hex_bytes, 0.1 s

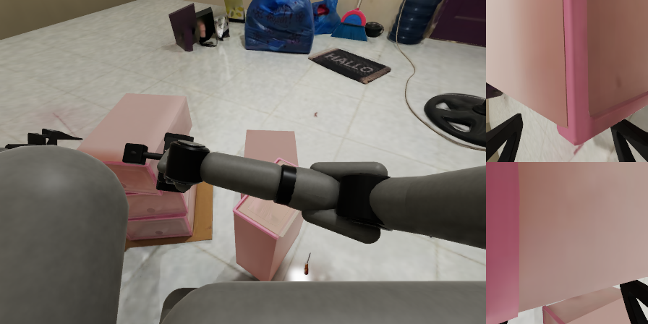R -185 453 426, -39 75 54, 11 -55 83, 89. L -439 436 452, 43 59 68, -10 78 -61, 77. Base. Camera 751, 0 72 69, 100 1 0

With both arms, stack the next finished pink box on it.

8287F880680080080001184483B8418148257D725D800800800
